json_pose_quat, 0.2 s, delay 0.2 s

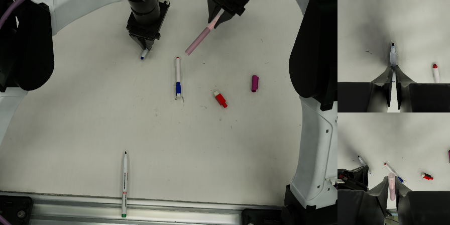R 420 -148 127, 22 9 -97, -56 -80 -21, 13. L 425 8 21, 28 -9 -95, -32 -95 0, 8. Camera -99 -65 704, 44 2 -90, 5 -100 1
{"right": {"position": [0.420, -0.148, 0.127], "rotation": [0.080, -0.944, 0.307, -0.092], "gripper": 0.013}, "left": {"position": [0.425, 0.008, 0.021], "rotation": [0.023, 0.975, -0.160, 0.150], "gripper": 0.008}}

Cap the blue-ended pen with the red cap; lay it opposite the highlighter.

{"right": {"position": [0.426, -0.129, 0.111], "rotation": [0.066, -0.905, 0.416, -0.062], "gripper": 0.000}, "left": {"position": [0.423, 0.023, 0.089], "rotation": [0.040, 0.963, -0.171, 0.203], "gripper": 0.000}}
